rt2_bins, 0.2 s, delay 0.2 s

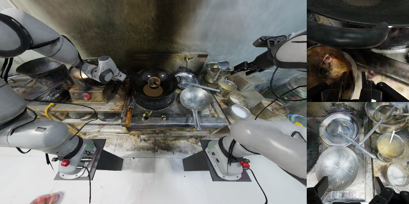R 351 -537 349, 51 1 -86, -1 -100 -2, 88. L 544 280 53, 24 -10 -97, -92 -35 -19, 32. Camera -120 -16 645, 63 0 -77, 1 -100 0

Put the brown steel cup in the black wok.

0 128 128 128 128 128 128 0 128 128 128 128 128 128 255
